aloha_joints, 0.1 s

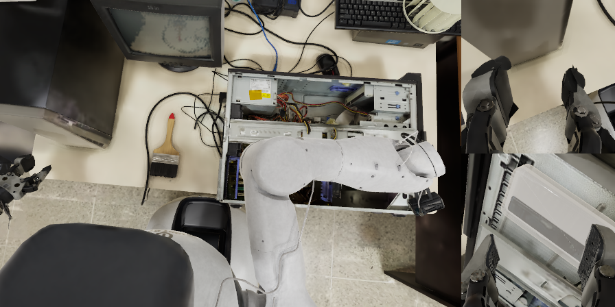R joints 17 -105 -167 -103 -128 44 27, 328 -594 221, 4 -43 -90, -45 80 -40, 78. L joints 146 -61 -143 -121 35 -42 -27, 251 452 205, 75 -30 -59, -36 -93 1, 45. Camera 228 -113 1025, 13 1 -99, 9 -100 1
[2.550, -1.060, -2.492, -2.110, 0.618, -0.735, -0.466, 0.37, 0.289, -1.832, -2.915, -1.805, -2.226, 0.773, 0.464, 0.65]

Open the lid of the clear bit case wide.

[2.550, -1.060, -2.492, -2.110, 0.618, -0.735, -0.466, 0.37, 0.393, -1.805, -2.813, -1.808, -1.669, 0.776, -0.016, 0.65]
